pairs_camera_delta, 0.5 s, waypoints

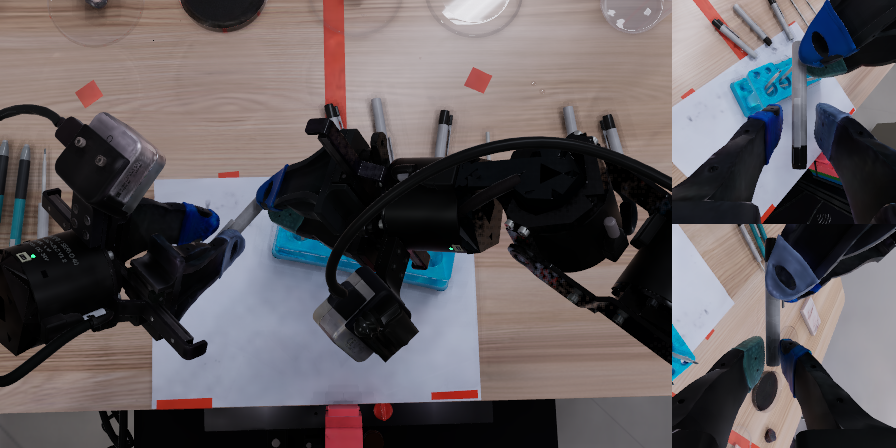R -45 -15 519, -86 -3 51, -43 -49 -76, 9. L -76 6 515, 69 -24 68, 68 54 -50, 19. Camera 698, 0 -13 -99

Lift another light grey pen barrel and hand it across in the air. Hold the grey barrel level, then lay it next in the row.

R: position x=+0 y=+0 z=+0 rotation rx=+0.1 ry=+0.0 rz=+0.2 grip=-9 | L: position x=-2 y=+3 z=+0 rotation rx=+0.0 ry=-0.1 rz=+0.1 grip=-19
